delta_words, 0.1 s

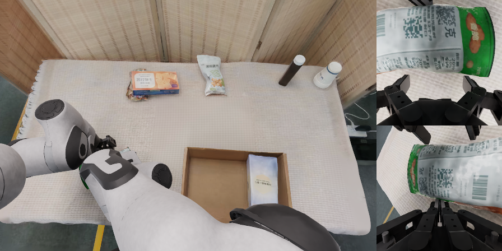R -269 795 105, -64 77 6, 69 53 48, 1. L -330 798 212, 2 100 -7, -95 -1 -31, 85. Camera 858, 1 93 38, 100 -1 0

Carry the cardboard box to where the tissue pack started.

R right 10 up 74 away 9 tipaway 1 tipleft 2 close 1 L right 18 up 50 near 34 tipnear 3 ccw 1 tipright 1
